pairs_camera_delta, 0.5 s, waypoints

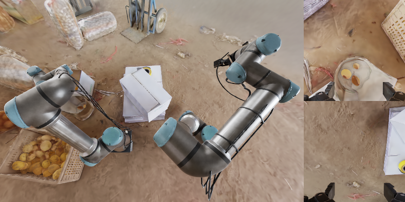R 429 -213 755, 1 -2 100, -100 0 1, 87. L -740 -40 1065, 8 51 86, -59 72 -37, 87. Camera 1299, -2 -45 -89

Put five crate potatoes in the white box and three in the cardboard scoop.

R: grip=+1 | L: position x=+0 y=-4 z=-9 rotation rx=+0.1 ry=+0.0 rz=+0.0 grip=+1
